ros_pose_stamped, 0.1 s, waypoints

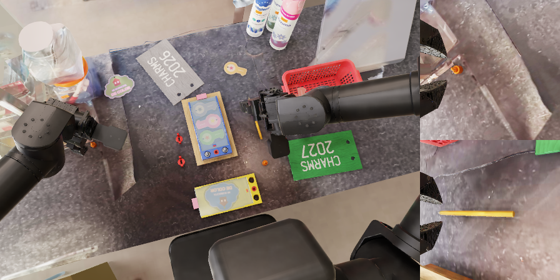R 482 -160 31, 46 0 -89, -1 100 -1, 27. L 477 337 57, 10 16 -98, -85 52 0, 35. Camera 166 54 931, 25 -6 -97, -25 -97 0
right_pose: {position: {x: 0.4819, y: -0.1601, z: 0.0308}, orientation: {x: -0.005, y: 0.972, z: -0.003, w: 0.235}}
right_gripper: {position: 0.0271}
left_pose: {position: {x: 0.4774, y: 0.3373, z: 0.0575}, orientation: {x: -0.485, y: 0.869, z: 0.046, w: 0.082}}
left_gripper: {position: 0.0347}

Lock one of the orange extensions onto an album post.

right_pose: {position: {x: 0.4406, y: -0.1599, z: 0.0608}, orientation: {x: -0.061, y: 0.979, z: 0.010, w: 0.193}}
right_gripper: {position: 0.0340}
left_pose: {position: {x: 0.4777, y: 0.3379, z: 0.0565}, orientation: {x: -0.485, y: 0.869, z: 0.046, w: 0.082}}
left_gripper: {position: 0.0340}
